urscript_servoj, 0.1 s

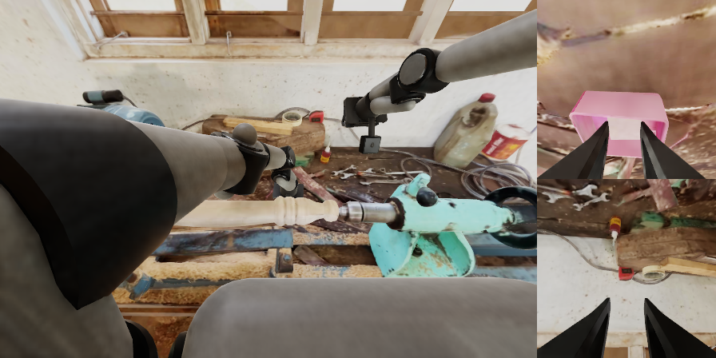R joints -107 34 -114 -79 -46 -15 -14, 592 -180 329, 65 5 -76, -8 100 0, 34. L joints -58 -14 -98 -24 -54 -39 -25, 530 -12 25, 15 -1 -99, 14 99 1, 31. Torso joints 421. Base. Camera 64 59 637, 70 0 -72, 0 -100 0
servoj([-1.8720, 0.5943, -1.9935, -1.3753, -0.8010, -0.2605, -0.2380]) # right
rq_move(157) # right
servoj([-1.0208, -0.2406, -1.7187, -0.4132, -0.9434, -0.6782, -0.4406]) # left
rq_move(168) # left
set_torso([0.421])
set_base([0.000, 0.000, 0.0000])

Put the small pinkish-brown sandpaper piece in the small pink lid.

rq_move(154) # right
servoj([-1.0208, -0.2428, -1.7160, -0.4116, -0.9447, -0.6820, -0.4378]) # left
rq_move(187) # left
